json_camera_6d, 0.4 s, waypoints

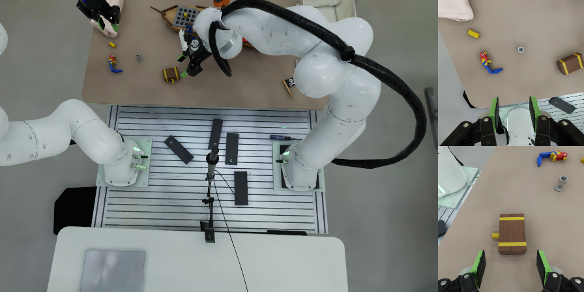R -165 -341 1059, -75 34 57, -24 -94 25, 73. L -398 -435 881, -1 25 97, 98 20 -4, 45. Camera 1003, 1 -25 -97
{"right": {"position": [-0.165, -0.341, 1.059], "rotation": [-0.620, -0.044, -0.783, -0.245, -0.938, 0.246], "gripper": 0.073}, "left": {"position": [-0.398, -0.435, 0.881], "rotation": [0.205, -0.948, 0.242, 0.979, 0.201, -0.043], "gripper": 0.045}}

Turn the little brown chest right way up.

{"right": {"position": [-0.197, -0.325, 1.098], "rotation": [-0.618, -0.044, -0.785, -0.244, -0.939, 0.244], "gripper": 0.072}, "left": {"position": [-0.398, -0.435, 0.881], "rotation": [0.205, -0.948, 0.242, 0.979, 0.200, -0.043], "gripper": 0.045}}
